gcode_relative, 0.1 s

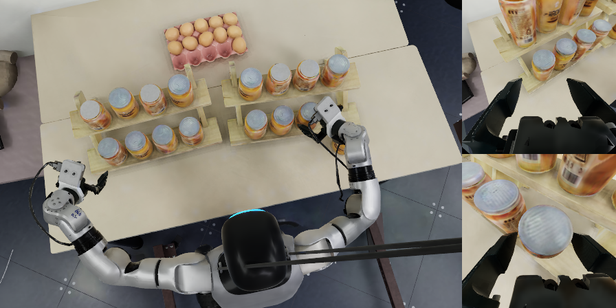R 369 -242 105, 64 47 -62, 58 -81 -1, 81. L 302 361 172, 69 -38 -62, -48 -88 1, 74. Camera 12 48 1270, 24 -4 -97, -17 -99 0

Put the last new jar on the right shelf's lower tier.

T1 G91 G1 X-8.4 Y-6.4 Z9.7 A-0.2 B0.0 C0.0 S81.8
T2 G91 G1 X0.0 Y0.0 Z0.0 A0.0 B0.0 C0.0 S74.1
